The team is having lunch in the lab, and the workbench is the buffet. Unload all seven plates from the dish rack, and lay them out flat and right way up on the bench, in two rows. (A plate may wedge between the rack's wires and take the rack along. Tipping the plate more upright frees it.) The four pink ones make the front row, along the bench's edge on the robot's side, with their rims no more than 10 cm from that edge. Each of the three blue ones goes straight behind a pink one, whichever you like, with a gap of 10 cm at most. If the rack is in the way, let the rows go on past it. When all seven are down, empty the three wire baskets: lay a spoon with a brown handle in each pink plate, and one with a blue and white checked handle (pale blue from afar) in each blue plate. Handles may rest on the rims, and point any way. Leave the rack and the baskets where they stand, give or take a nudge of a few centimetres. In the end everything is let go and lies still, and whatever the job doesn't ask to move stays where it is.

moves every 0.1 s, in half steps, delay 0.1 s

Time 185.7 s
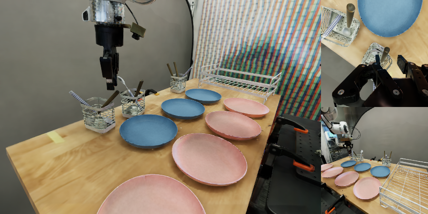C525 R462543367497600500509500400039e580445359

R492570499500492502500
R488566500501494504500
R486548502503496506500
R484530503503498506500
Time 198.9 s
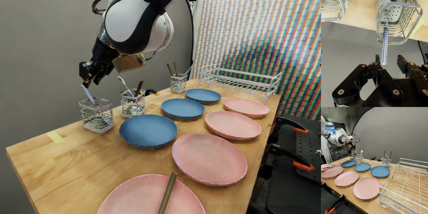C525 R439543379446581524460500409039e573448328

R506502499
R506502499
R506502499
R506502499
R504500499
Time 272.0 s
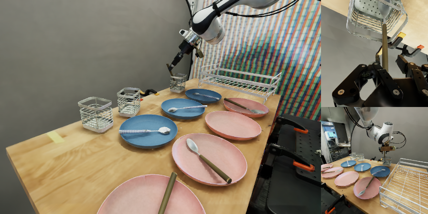C525 R512548481445583509484500401039e626449401

R494510511
R498504511
R497504509502500498462
R497506507502500498462
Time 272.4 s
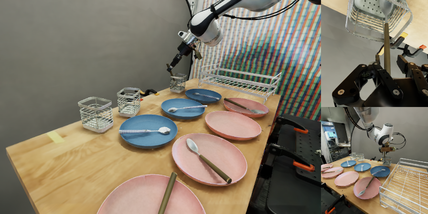C525 R511548482444582509484500401035e625451402

R499508504502500498465
R499508504502500498475
R501506504502500498484
R503506504502500498488
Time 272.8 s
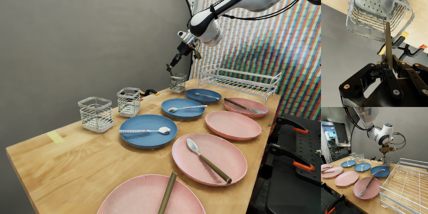C525 R511548482444582509484500401013e625452402

R501492506502500498488
R499476508500500498488
R497458509
R497442507
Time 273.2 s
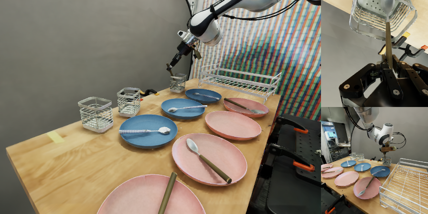C525 R511547483444582511485502401013e625451402

R496420501
R497402496
R499386492
R500378490
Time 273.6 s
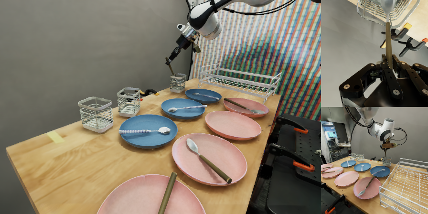C525 R508536486444582511485503401013e624448400

R502382489495502497490
R504390489493502497490
R508424487493502497490
R510456484494502499490
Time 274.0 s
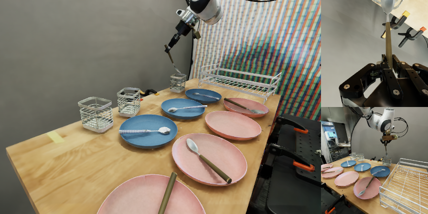C525 R507520486444582512485504401013e624443398

R512482484492502499490
R511496482492502499490
R511496482492502499490
R511496482492502499490
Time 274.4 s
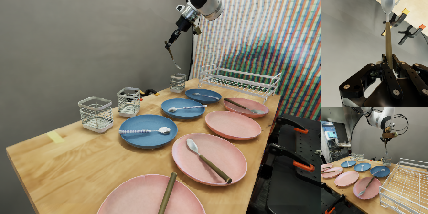C525 R507518486445582512485504401013e625442397

R510494484492500499490
R508494487
R506496489
R505496493
